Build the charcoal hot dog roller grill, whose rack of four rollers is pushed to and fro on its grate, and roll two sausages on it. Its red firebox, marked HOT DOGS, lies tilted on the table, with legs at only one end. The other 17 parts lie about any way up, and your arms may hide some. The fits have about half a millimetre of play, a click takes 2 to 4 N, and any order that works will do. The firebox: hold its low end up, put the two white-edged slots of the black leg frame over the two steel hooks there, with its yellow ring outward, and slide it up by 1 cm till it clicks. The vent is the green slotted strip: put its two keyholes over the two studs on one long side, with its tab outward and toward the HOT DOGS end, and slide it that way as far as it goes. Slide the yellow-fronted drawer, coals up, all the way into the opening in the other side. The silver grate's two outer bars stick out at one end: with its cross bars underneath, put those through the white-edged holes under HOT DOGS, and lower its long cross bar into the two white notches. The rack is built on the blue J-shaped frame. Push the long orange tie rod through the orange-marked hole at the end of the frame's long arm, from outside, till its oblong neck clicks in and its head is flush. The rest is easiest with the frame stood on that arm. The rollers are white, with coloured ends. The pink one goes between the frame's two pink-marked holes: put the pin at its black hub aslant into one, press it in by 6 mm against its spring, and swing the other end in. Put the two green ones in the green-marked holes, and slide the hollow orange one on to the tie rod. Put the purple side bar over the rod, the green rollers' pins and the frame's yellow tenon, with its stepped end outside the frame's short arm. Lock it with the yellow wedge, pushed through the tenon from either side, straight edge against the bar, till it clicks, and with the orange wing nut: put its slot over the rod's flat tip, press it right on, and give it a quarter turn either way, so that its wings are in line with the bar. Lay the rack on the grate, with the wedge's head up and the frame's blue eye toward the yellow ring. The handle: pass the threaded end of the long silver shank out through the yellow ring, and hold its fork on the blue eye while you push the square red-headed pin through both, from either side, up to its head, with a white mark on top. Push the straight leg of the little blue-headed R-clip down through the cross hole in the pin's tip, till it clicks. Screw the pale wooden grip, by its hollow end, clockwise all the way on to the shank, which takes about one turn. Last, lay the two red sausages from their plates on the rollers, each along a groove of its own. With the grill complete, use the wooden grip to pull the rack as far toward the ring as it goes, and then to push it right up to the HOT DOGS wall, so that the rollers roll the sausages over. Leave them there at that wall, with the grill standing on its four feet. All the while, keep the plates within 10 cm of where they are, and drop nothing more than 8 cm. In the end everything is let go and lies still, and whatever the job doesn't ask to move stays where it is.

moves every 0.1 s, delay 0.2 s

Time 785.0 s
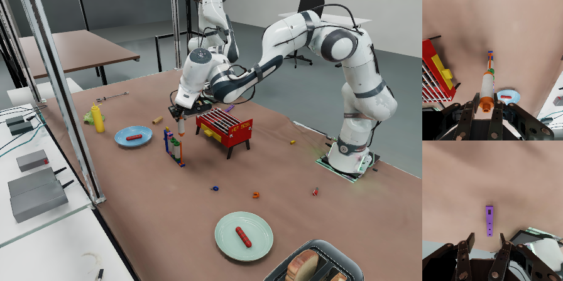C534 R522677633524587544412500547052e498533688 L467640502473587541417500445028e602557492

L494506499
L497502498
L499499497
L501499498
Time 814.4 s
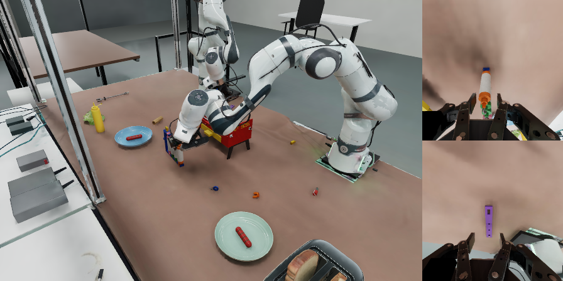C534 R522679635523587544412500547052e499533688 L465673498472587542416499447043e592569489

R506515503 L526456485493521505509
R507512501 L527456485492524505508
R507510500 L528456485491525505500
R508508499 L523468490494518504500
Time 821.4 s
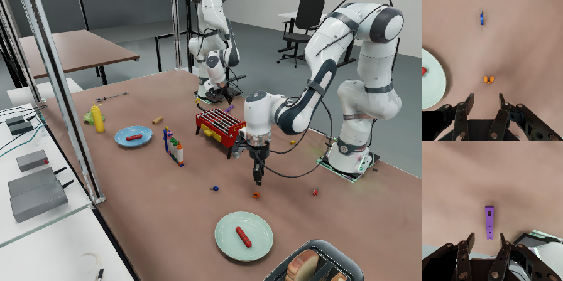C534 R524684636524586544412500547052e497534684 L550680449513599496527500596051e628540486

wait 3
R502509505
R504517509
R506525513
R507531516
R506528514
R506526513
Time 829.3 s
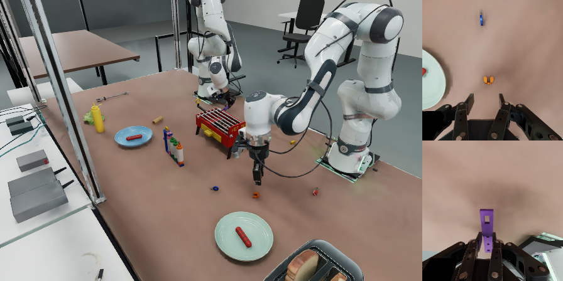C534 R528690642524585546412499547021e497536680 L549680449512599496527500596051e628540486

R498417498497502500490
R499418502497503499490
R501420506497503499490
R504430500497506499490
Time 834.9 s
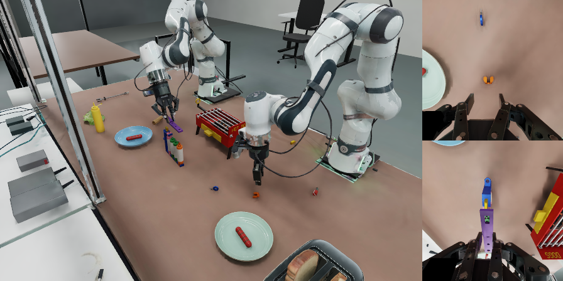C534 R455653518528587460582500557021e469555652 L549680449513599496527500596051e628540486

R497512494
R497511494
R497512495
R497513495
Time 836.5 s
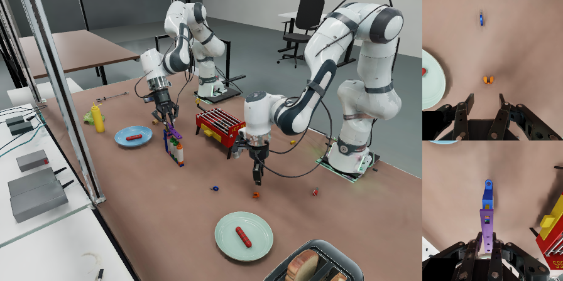C534 R455660517527587459583500556021e467558650 L549680449513599496527500596051e628540486

R499500497
R499500497
R500500498
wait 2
R501498499
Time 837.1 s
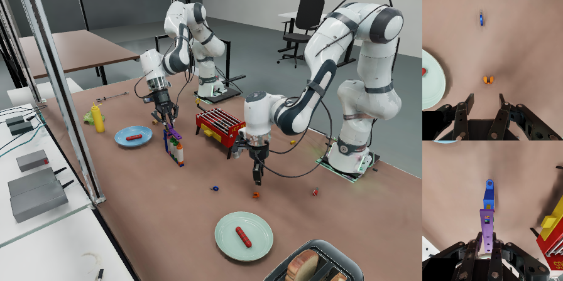C534 R454660517527587459583501556021e467558649 L549680449513599496527500596051e628540486

R501498499
R501498500
R502499500
R502499500
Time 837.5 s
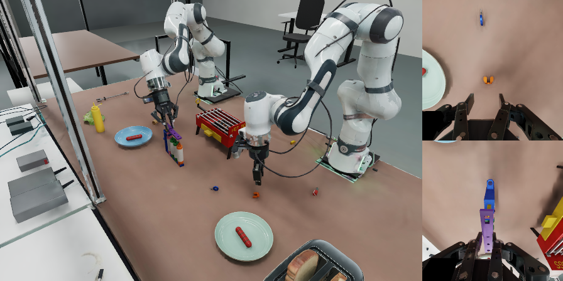C534 R454660517527587459583501556021e467558649 L549680449513599496527500596051e628540486

R502499500
R502499500
R502499500
R502499500
R502502500
R502504501
R501507501
R501509501
R500507501
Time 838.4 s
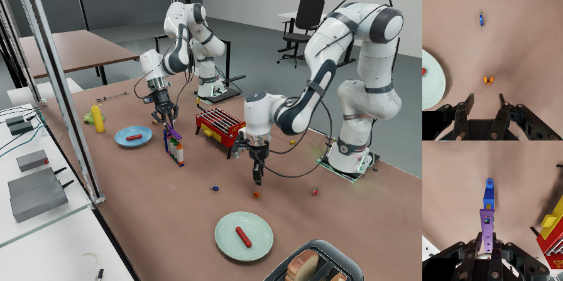C534 R455661517528586458583500556021e467558649 L549680449513599496527500596051e628540486

R500504501
hold
hold
hold
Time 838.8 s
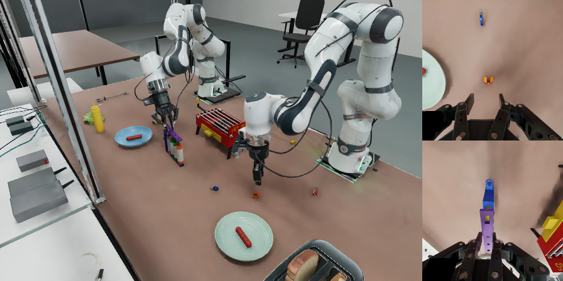C534 R454663517528586459583500556021e466559649 L549680449513599496527500596051e628540486

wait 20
R501500501
R501502501
R500502501
hold
hold
hold
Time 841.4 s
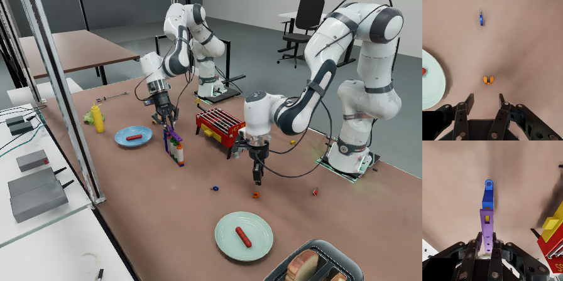C534 R455663517528586458583500556021e466559649 L549680449513599496527500596051e628540486

hold
R500501500
R500503500
R500503500
R500503499
R500502499
R500502499
R500502499
R500502499
R500502499
R500502499
R500502499
R500502499
R500502499
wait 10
R499502499
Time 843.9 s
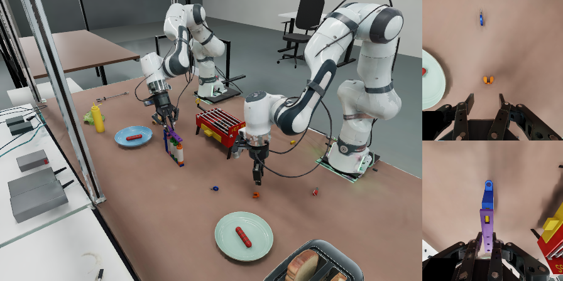C534 R455664517528586458583500556021e466559649 L549680449513599496527500596051e628540486

R499503500
R499502500
R499502500
hold
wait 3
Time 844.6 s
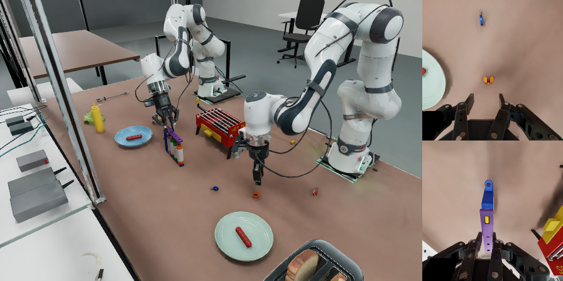C534 R455665517528586458583500556021e466560648 L549680449513599496527500596051e628540486

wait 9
R500501500
R500503500
R500503500
R500503500
R500503500
R500503500
R500503500
R500503500
R500503500
R500502500
hold
hold
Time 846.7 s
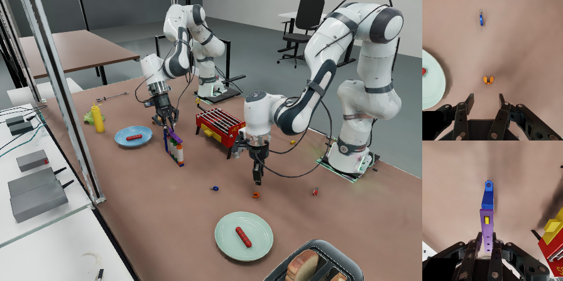C534 R455665517528586458583500556021e466560648 L549680449513599496527500596051e628540486

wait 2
R501501499
R501503499
R501503499
R501503499
R501502499
hold
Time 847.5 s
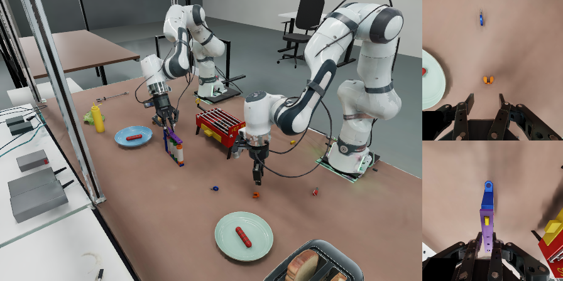C534 R455666517528586459583500556021e466560648 L549680449513599496527500596051e628540486

hold
hold
hold
hold
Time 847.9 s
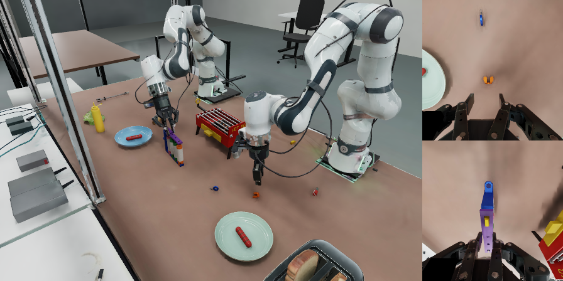C534 R454667517528586458583500556021e466561648 L549680449513599496527500596051e628540486

hold
hold
R500501499
R500503500
R500503500
R501502500
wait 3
R501503500
R501505500
R501504500
R501504500
R500502500
hold
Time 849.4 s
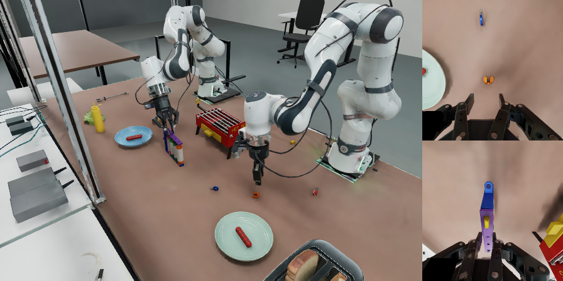C534 R455668517528586458583500556021e465561647 L549680449513599496527500596051e628540486

hold
R500502500
R500504500
R500504500
R500503500
hold
R501502500
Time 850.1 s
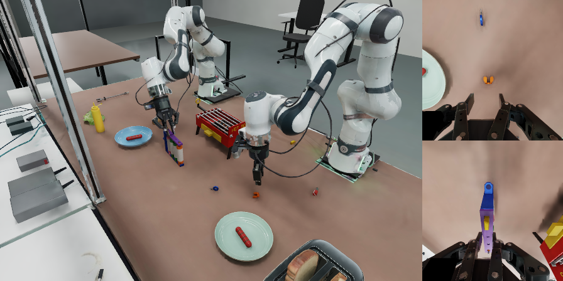C534 R455669517528586458583500556021e465561647 L549680449513599496527500596051e628540486

R501502500
R501502500
R501502500
R501502500
R501502500
hold
R501502500500501500515
R501502500500501500515
R501502501500501500515
R500501501500500500508
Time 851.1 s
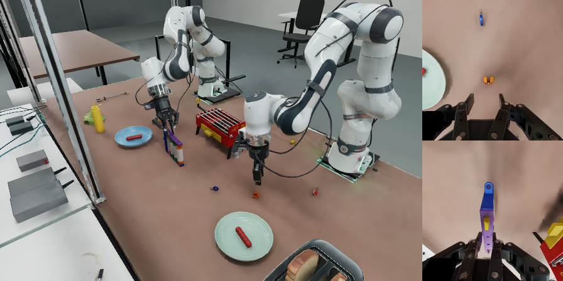C534 R455669517528586458583500556025e465562647 L549680449513599496527500596051e628540486

R498499502
R497496502
R497495502
R497494502
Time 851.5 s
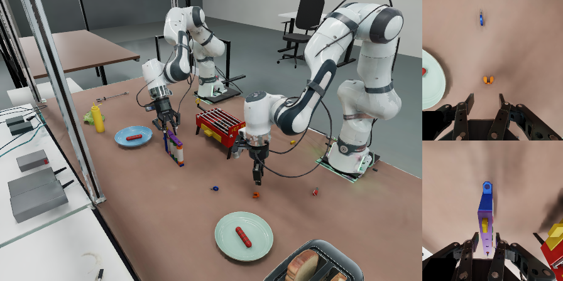C534 R455671516528586458583500556036e465562646 L549680449513599496527500596051e628540486

R497494502
R497494502
R497494502
R497494502
R497495502
R497495502
R498495502
R498495502
R498496503
R498496503
R499496503
R499496503
R499496503
R499496503
R499496503
R499496503
R499496503
R500497503
R501498503
R502500503
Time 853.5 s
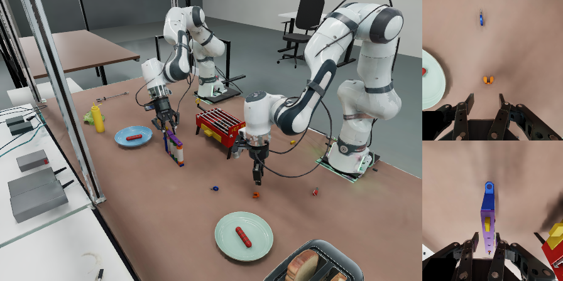C534 R454670516528586457583501556036e465562646 L549680449513599496527500596051e628540486

R502501504
R502501503
R502501503
R502501503
R502501503
R502501503
R502501503
R501500502
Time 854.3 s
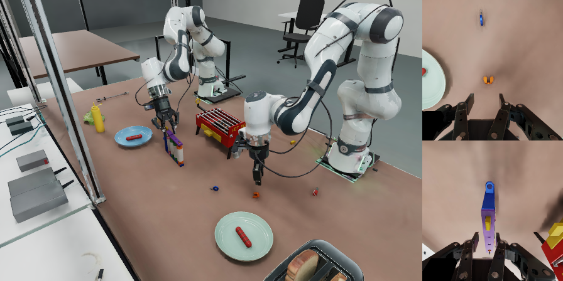C534 R454669516528586458583501556036e465562647 L549680449513599496527500596051e628540486

R501500502
R501500502
R497490507 L500503499
R494480512 L501507499
R492468515 L501508499
R491459516 L500510499500501500500
R494453513 L499508499
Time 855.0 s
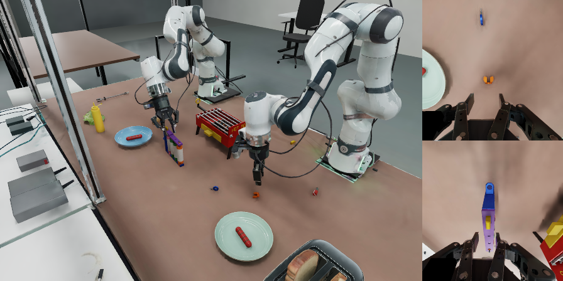C534 R453667517528586458583500556036e465560648 L550681449513599497527500596051e628540486

R497451510 L499506499
R499458507 L499504499
R500459504501502500488 L498503499
R499459503501503499488 L498503499
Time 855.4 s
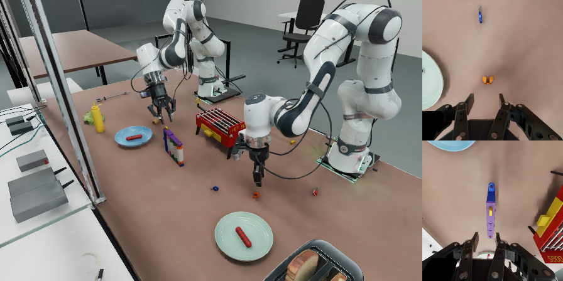C534 R451653520529586458582501557036e467554654 L550682449513599497527499596051e627541485

R499457501501503499489 L498503499
R497467499501503500500 L498503498
R498465500502501500500 L499503498
R500463502502499499500 L499502498
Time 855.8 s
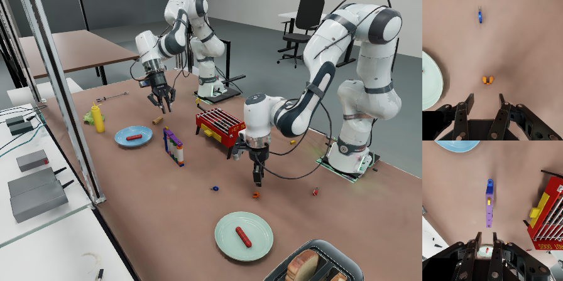C534 R452640522529586458581501558024e470550658 L550682449513599497527499596051e627541485

R499473500 L500502498
R503484503502495499500 L500502498
R508496507502491498500 L500502499
R515511510501484496500 L500502499
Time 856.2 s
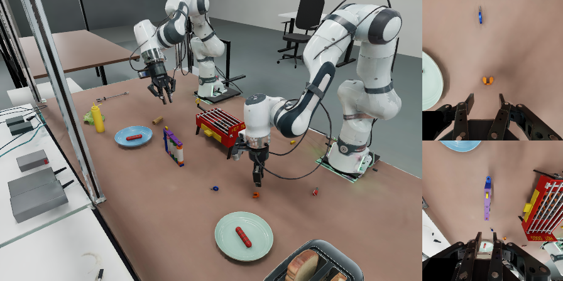C534 R454630524531586459580500561024e471547661 L550683449513599497527499596051e627541485

R520519512500479494500 L500502499
R523523511498476493500 L500502499
R524527510497476492500 L500502499
R525527509495476490500 L500501499
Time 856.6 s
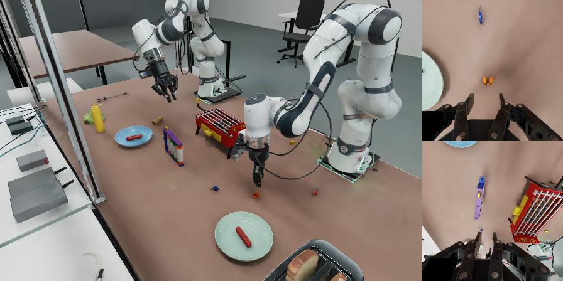C534 R459631529541585467568496573024e471547662 L550683449513599497527499596051e627541485

R526525508494477489500
R526522508492477489500
R525519508491478488500
R525515508490479488500
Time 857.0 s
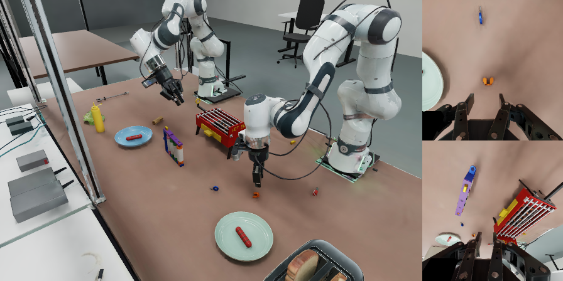C534 R468637535556580477546494589024e467549660 L549683449513599497528500596051e626541485

R525512508490480487500
R524510508488480487500
R524508508487481486500
R523506507486482486500
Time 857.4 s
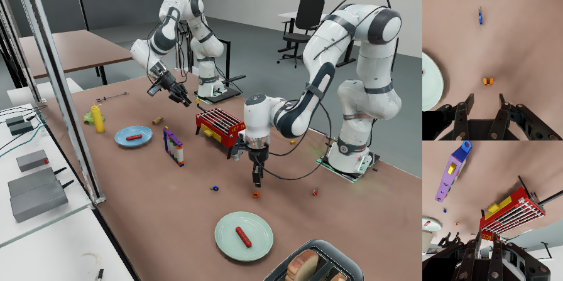C534 R476640540569571484523499597024e463552659 L549683449513599497528500596051e626541485

R522505507486483485500
R520502506485484485500
R519501505484485484500
R518499504483487484500
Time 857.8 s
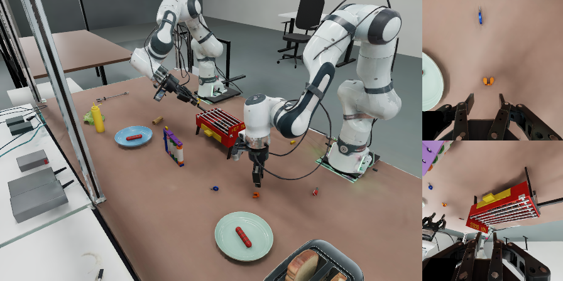C534 R484640545580559491503512599024e460554658 L549683449513599496528500596051e626541485

R517497504483488484500
R516495504482489483500
R515494504482489483500
R514493504481490483500
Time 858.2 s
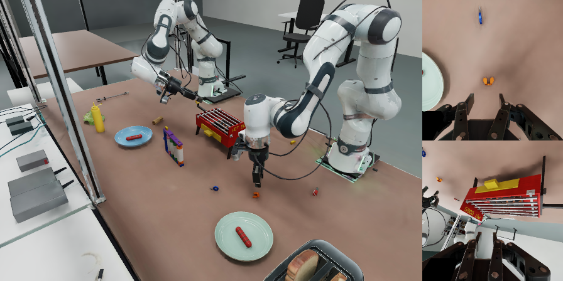C534 R491638548589545496490530595024e456557658 L549683449513599496528500596051e626541485

R512492503481491483500
R511491502481493483500
R509490502480494483500
R507488502480495482500
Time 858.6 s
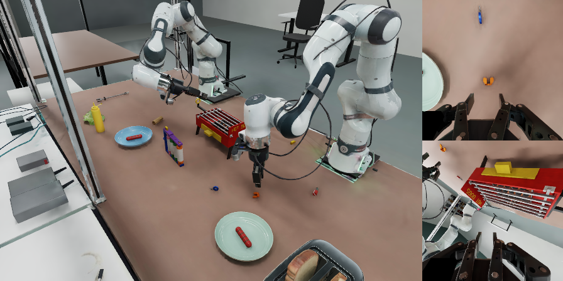C534 R496634552596530500485550585024e451560657 L549683449513599496528500596051e626541485

R506487502480495482500
R504487501480496482500
R503487500480498482500
R502488499481499483500
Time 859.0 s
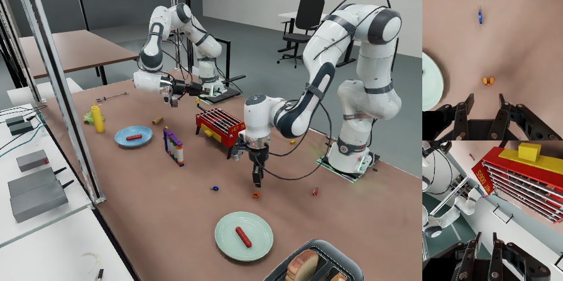C534 R499629554599514503488569571024e447564658 L550683449513599496528500596051e626541485

R500488499482500484500
R499494498485500486500
R498500498487501488500
R497514496491501490500
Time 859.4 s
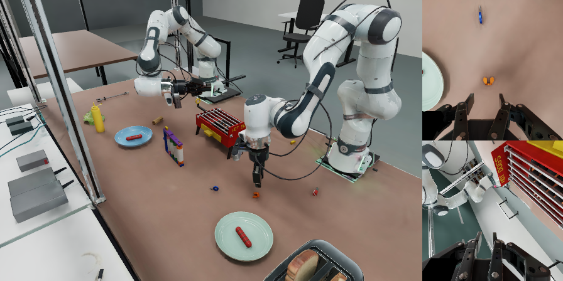C534 R501624556600500504498584555024e444568658 L550683449513599496528500596051e626541485

R497524495494501492500
R497523494497501494500
R496526494499501496500
R495527493
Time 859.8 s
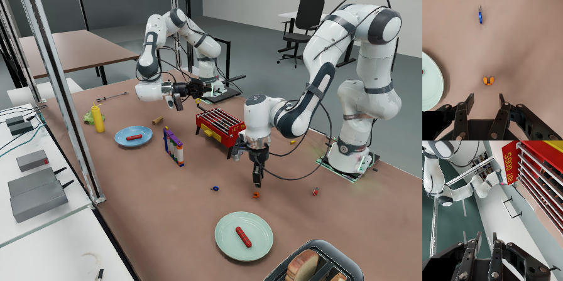C534 R501626557600492505505589545024e441571657 L550683449513599496528500596051e626541485

R495528493
R495528493
R495528492
R496527492
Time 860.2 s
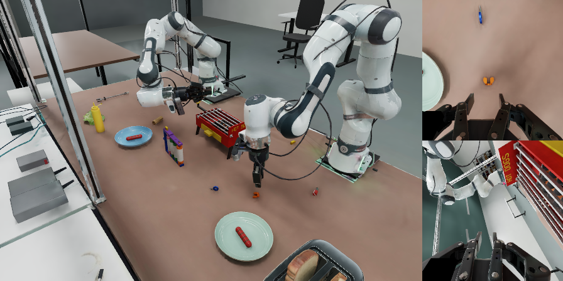C534 R501630557599488504509589544024e439575656 L550683449513599496528500596051e626541485

R497528492
R498529492501499503500
R498529492501499504500
R499528492501499504500
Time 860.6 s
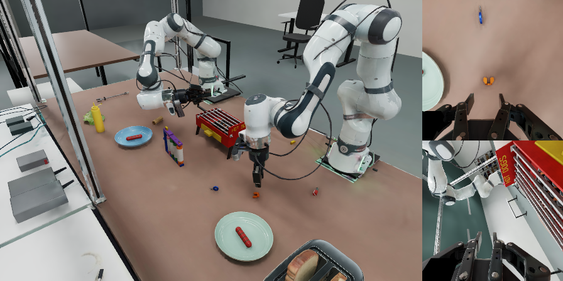C534 R501633557599487504510589544024e438577655 L550683449513599496528500596051e626541485

R499525492501499504500
R498523492501499504500
R498521493501499504500
R498521493501500504500
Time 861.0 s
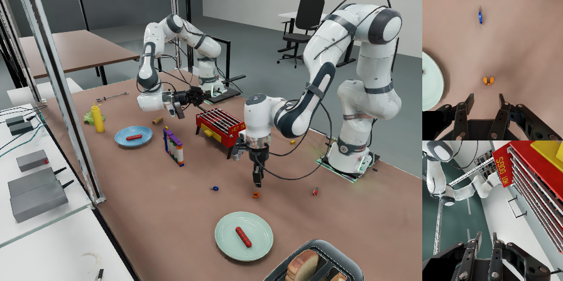C534 R501635557599486504511589545024e438578655 L550683449513599496528500596051e627541485

R498521493501499504500
R498520493501499504500
R498520493501499504500
R499520493501499504500
R499520493501499504500
R499520493501499504500
R499520493501499504500
R498520493501499504500
R498517493
R499511495
R499508496
